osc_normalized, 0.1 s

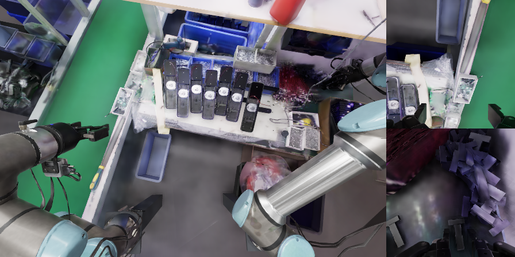R 691 -732 15, 10 22 -97, 92 -38 0, 28. L 402 323 277, 48 -5 -88, 10 100 0, 87. Camera 264 6 767, 25 -1 -97, -2 -100 1

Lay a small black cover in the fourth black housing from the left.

[-0.002, 0.002, 0.021, 0.000, 0.000, 0.000, 1.00, 0.000, 0.000, 0.000, 0.000, 0.000, 0.000, -0.99]
